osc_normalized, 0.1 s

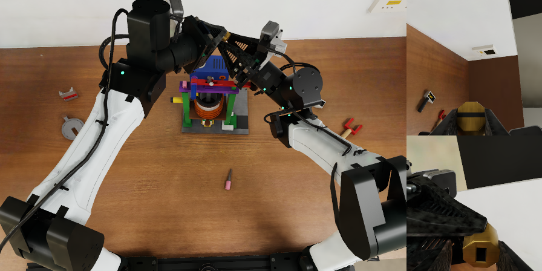R 460 -35 346, 60 75 29, 80 -56 -21, 35. L 470 -18 355, 61 -74 -29, 0 -36 93, 24. Camera 70 30 787, 37 -2 -93, -3 -100 1

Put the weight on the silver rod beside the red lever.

[-0.068, -0.057, -0.037, -0.021, 0.004, -0.006, 0.30, 0.005, -0.002, -0.005, 0.053, -0.054, 0.024, 1.00]
